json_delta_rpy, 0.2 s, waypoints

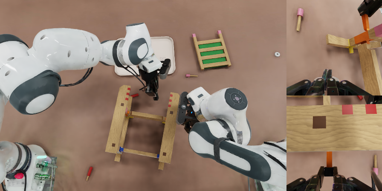R 148 -152 100, 6 25 -97, 98 -20 1, 19. L 271 -30 54, -57 -23 -79, -81 30 50, 0. Camera -82 7 1034, 35 2 -94, -1 -100 -2

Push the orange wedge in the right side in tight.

{"right": {"position": {"x": -4.2, "y": -2.3, "z": -1.9}, "rotation": {"roll": -0.1, "pitch": 0.8, "yaw": 0.0}, "grip": 0.00}, "left": {"position": {"x": 0.9, "y": -0.8, "z": -0.6}, "rotation": {"roll": -0.7, "pitch": 0.0, "yaw": 0.1}}}
